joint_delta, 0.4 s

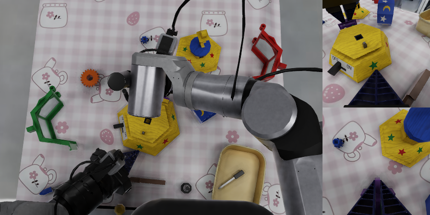R joints -94 -14 97 -66 -68 65 12, 454 16 22, 41 -12 -91, -29 -96 0, 11. L joints -33 68 -96 -126 -59 41 -13, 246 82 24, 59 -63 -50, -73 -69 0, 0. Camera 162 15 968, 21 1 -98, 3 -100 0

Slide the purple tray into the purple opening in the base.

R513495480438539537547489
